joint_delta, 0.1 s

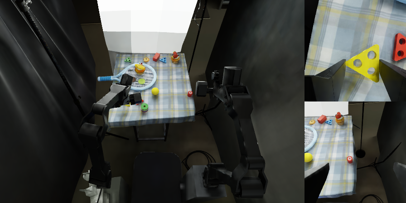R joints -1 70 74 -45 -1 1, 352 -253 283, 76 1 -65, -2 -100 -3, 86. L joints -14 108 75 -38 -9 -24, 407 175 52, 33 7 -94, 20 -98 -1, 41. Camera -132 23 927, 53 0 -85, -1 -100 0

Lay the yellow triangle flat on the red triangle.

L443592615470486452488
